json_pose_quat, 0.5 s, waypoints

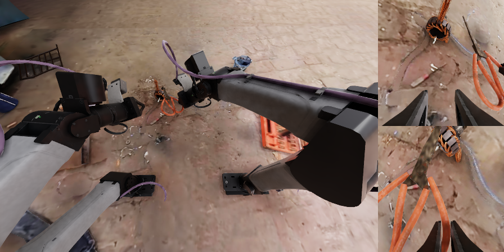R 348 29 142, 27 54 -80, 61 -74 -29, 9. L 288 195 193, 63 -22 -75, 9 -93 35, 28. Camera 57 -2 560, 37 -1 -93, -2 -100 0
{"right": {"position": [0.348, 0.029, 0.142], "rotation": [0.228, -0.906, -0.280, -0.219], "gripper": 0.009}, "left": {"position": [0.288, 0.195, 0.193], "rotation": [0.154, 0.929, 0.101, 0.322], "gripper": 0.028}}

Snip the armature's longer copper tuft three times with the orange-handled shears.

{"right": {"position": [0.323, -0.040, 0.159], "rotation": [0.309, -0.900, -0.211, -0.224], "gripper": 0.000}, "left": {"position": [0.281, 0.243, 0.214], "rotation": [0.124, 0.934, -0.004, 0.334], "gripper": 0.027}}
